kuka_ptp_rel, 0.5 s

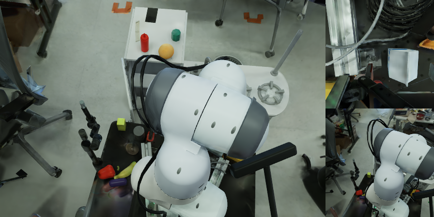R joints -15 -2 -2 -170 1 155 2, 245 -73 -36, -21 8 -97, 35 94 0, 83. Camera -190 7 1106, 45 8 -89, 17 -98 0

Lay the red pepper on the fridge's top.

PTP_REL {A1 9.23, A2 -24.09, A3 18.38, A4 -1.18, A5 4.93, A6 -24.26, A7 31.20}
GRIP(87.8)
